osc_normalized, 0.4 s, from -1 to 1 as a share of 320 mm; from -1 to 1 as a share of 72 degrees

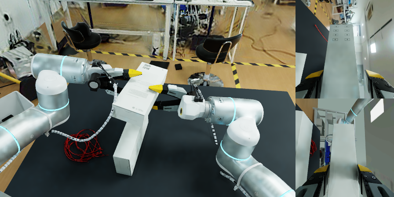R 770 103 245, -17 98 14, 1 -14 99, 73. L 814 150 258, 9 -99 -13, 1 -13 99, 99. Camera 164 22 792, 73 11 -67, 14 -99 0

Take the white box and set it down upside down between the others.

[-0.004, -0.014, 0.008, 0.000, 0.000, 0.000, 0.43, 0.001, 0.015, 0.015, 0.000, 0.000, 0.000, -0.43]
